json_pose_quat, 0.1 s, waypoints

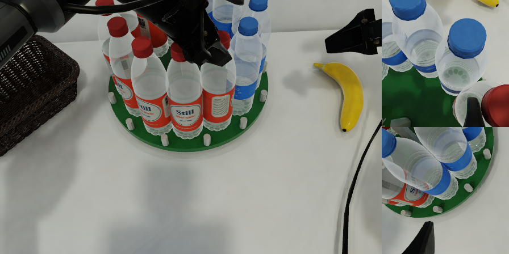R 349 -225 251, 43 52 -73, 43 -83 -34, 100. L 353 -19 248, 16 -60 -79, -97 -25 0, 47. Camera -8 10 587, 54 3 -84, -1 -100 -4
{"right": {"position": [0.349, -0.225, 0.251], "rotation": [0.235, -0.917, -0.165, -0.278], "gripper": 0.100}, "left": {"position": [0.353, -0.019, 0.248], "rotation": [0.198, 0.747, -0.579, 0.259], "gripper": 0.047}}

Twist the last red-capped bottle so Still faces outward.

{"right": {"rotation": [0.236, -0.916, -0.166, -0.278]}, "left": {"position": [0.351, -0.023, 0.253], "rotation": [0.166, 0.815, -0.472, 0.292]}}
